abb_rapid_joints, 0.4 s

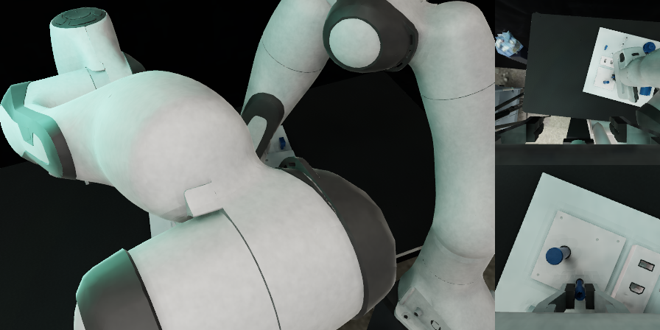R joints 27 30 8 -132 -12 161 -7, 412 61 43, 0 0 -100, 99 13 0, 11. L joints 1 -39 -1 -158 0 120 45, 332 249 330, 2 1 -100, 0 -100 -1, 78. Camera -301 328 961, 61 -32 -72, -46 -89 0
T_ROB_R: MoveAbsJ [27.2,29.5,8.1,-131.9,-11.8,160.9,-6.8], vmax, fine, tool0;
T_ROB_R: g_MoveTo 11.2;
T_ROB_L: MoveAbsJ [0.6,-39.2,-0.9,-157.9,0.0,119.7,45.0], vmax, fine, tool0;
T_ROB_L: g_MoveTo 78.0;

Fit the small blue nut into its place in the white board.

T_ROB_R: MoveAbsJ [27.4,30.2,7.9,-131.7,-12.0,161.5,-6.6], vmax, fine, tool0;
T_ROB_R: g_MoveTo 0.0;
